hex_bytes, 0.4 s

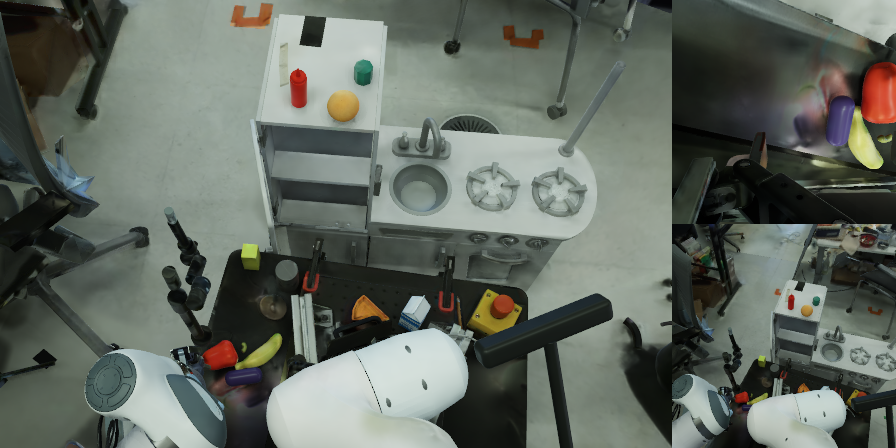R -211 1102 242, 16 97 16, -19 -13 97, 88. Camera 1106, 0 89 46, 100 0 0

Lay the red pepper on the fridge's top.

86793D9C167C8F5A14000
